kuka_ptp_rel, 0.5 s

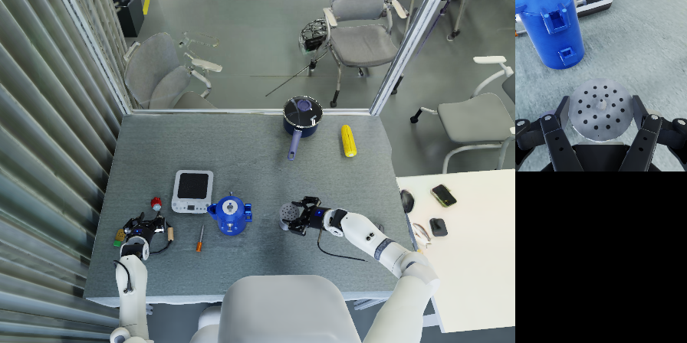R joints -50 -37 81 -71 35 -21 9, 473 -125 111, 41 68 -61, 86 -51 1, 73. L joints -8 17 6 -74 -68 -9 -32, 490 374 74, 82 0 -57, 0 100 0, 56. Camera 45 15 1211, 48 -3 -88, -3 -100 1

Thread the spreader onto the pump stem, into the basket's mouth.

R: PTP_REL {A1 0.08, A2 0.31, A3 0.05, A4 0.57, A5 0.29, A6 -0.13, A7 -0.37}
R: GRIP(68.1)
L: GRIP(56.1)
